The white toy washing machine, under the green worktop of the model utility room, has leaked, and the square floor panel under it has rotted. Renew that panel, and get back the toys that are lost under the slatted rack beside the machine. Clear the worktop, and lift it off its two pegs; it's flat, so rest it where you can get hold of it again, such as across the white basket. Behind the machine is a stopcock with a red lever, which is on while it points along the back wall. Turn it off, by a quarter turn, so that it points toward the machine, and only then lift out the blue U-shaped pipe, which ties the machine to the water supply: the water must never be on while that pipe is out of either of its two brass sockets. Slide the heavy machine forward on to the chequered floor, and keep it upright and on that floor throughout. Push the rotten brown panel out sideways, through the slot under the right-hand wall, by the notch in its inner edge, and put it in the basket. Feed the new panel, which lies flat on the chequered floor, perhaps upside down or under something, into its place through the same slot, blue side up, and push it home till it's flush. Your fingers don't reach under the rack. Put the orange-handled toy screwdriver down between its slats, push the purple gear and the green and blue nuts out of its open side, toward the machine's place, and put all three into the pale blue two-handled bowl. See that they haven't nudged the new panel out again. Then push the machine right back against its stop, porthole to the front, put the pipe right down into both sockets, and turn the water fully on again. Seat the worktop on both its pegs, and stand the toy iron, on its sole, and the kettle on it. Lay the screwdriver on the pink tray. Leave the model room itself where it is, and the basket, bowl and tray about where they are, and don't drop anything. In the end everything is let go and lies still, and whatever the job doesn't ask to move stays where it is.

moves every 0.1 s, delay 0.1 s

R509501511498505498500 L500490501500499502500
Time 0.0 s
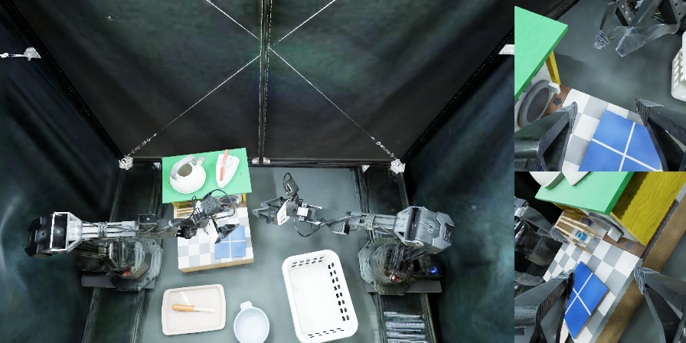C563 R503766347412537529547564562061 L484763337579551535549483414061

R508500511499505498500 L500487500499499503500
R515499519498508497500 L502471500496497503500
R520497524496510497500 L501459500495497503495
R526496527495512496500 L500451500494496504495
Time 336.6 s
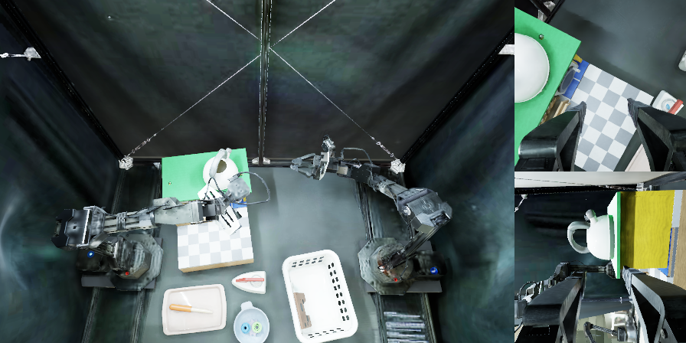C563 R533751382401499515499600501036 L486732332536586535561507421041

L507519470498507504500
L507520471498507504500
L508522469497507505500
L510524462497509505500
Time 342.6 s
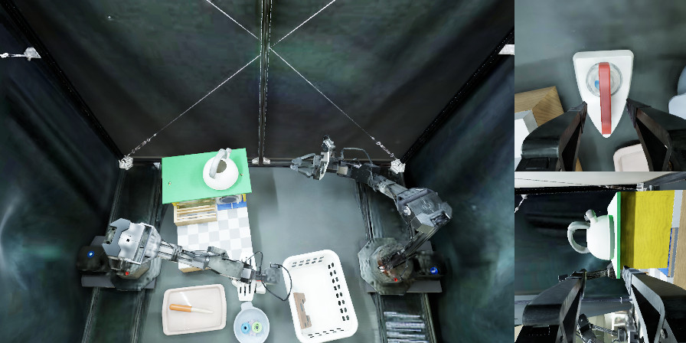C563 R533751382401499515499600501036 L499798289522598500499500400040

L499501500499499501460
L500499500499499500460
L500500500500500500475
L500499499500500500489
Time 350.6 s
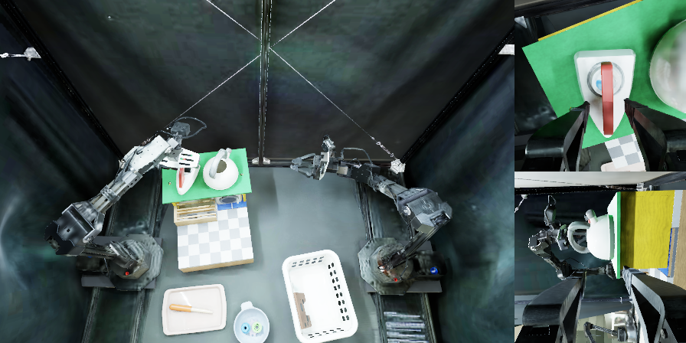C563 R533751382401499515499600501037 L440745373503598520599500484035

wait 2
L500486499
L500472499
L500461486505503499500
L501459472508505498500
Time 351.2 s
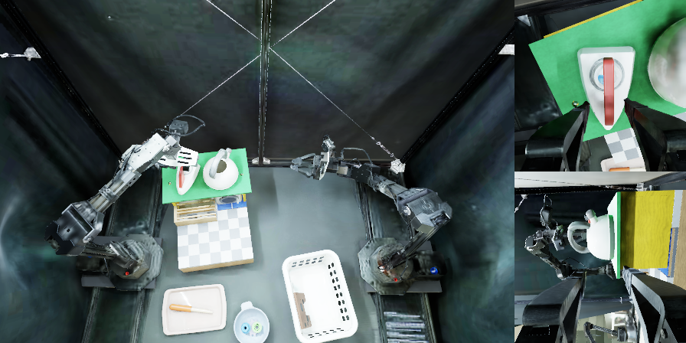C563 R533751382401499515499600501037 L439740373503598520599500485035

L502470462511507497500
L501482463511507497500
L499493468508506498500
L499499475506505499500
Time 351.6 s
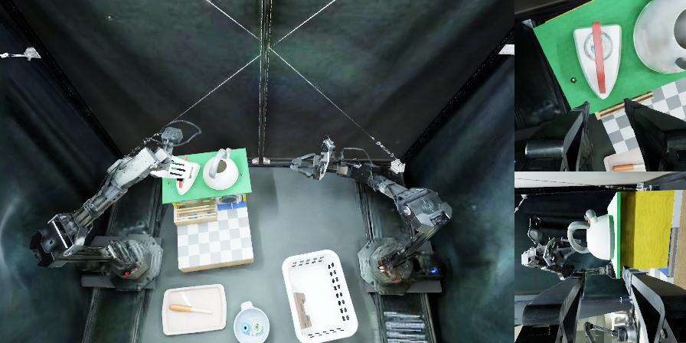C563 R533751382401499515499600501037 L439731361508595531598499479035

L500501484504504499500
L500501487504503500500
L500501489504502500500
L502501489503503500500
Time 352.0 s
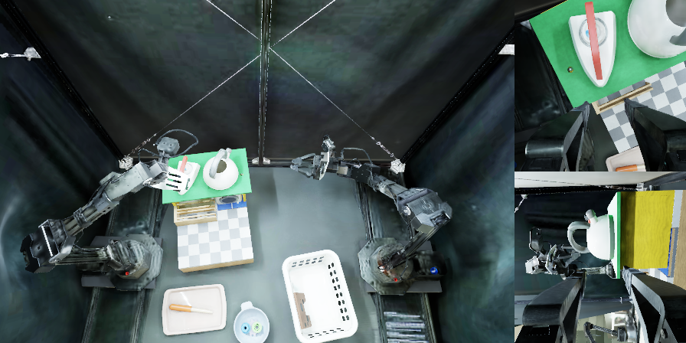C563 R533751382401499515499600501037 L438731355510593536597499476035

L502501490503503500500
L501502492502502501500
L501502492502502501500
L501502492502502501500
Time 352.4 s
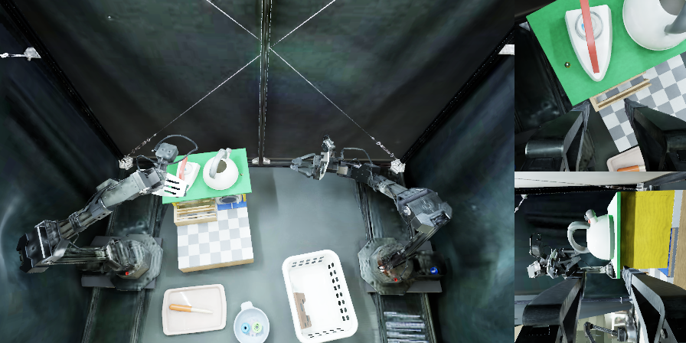C563 R533751382401499515499600501037 L438730351512591539596499473035

L501502493
L501502496
L501503498
L501502499
